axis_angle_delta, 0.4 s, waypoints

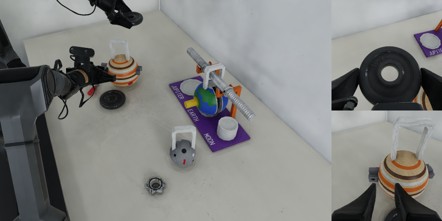R 262 225 107, 61 67 -42, 74 -67 1, 29. L 425 361 199, 70 -26 -66, -35 -94 -1, 94. Camera 126 -558 669, 31 64 -71, 89 -45 -1

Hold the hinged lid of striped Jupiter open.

right position: 4.6 -1.2 5.2; rotation: 0.75 -0.66 -0.07 9.3; gripper: 9.0
left position: 0.0 0.0 0.0; gripper: 5.3
